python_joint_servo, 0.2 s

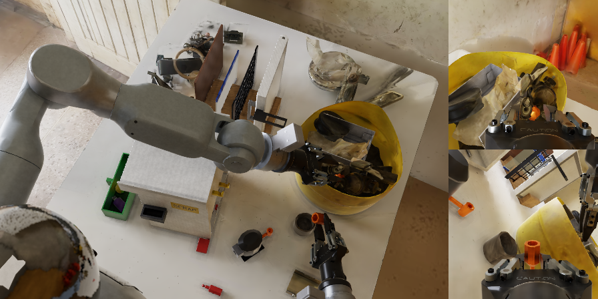R joints -151 -7 73 112 12 7 27, 480 -256 65, 84 44 -32, 49 -34 80, 25. L joints 142 79 -98 -87 -110 16 -20, 570 -238 147, 46 -64 -62, -82 -58 0, 40. Camera 43 -229 1156, 40 22 -89, 47 -88 0
right.servo_j([-2.629, -0.129, 1.270, 1.963, 0.208, 0.115, 0.467])
right.gripper.move(0.025)
left.servo_j([2.475, 1.380, -1.718, -1.524, -1.912, 0.279, -0.344])
left.gripper.move(0.040)

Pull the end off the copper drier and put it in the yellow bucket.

right.servo_j([-2.623, -0.138, 1.264, 1.982, 0.079, -0.007, 0.481])
right.gripper.move(0.000)
left.servo_j([2.496, 1.377, -1.748, -1.525, -1.894, 0.305, -0.355])
